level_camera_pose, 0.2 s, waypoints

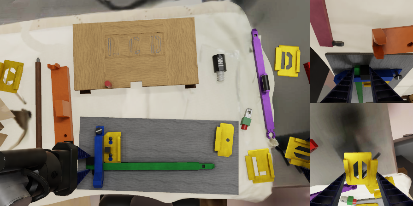R 398 691 -62, 3 100 5, -27 5 -96, 67. L -160 743 -88, 30 95 0, -1 0 100, 33. Camera 749, 3 100 10, 100 -3 0
R599673235503600505473505404067 L460686228530595500499500600033

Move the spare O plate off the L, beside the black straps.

R606674236503600506464506407026 L460686228530595500499500600000
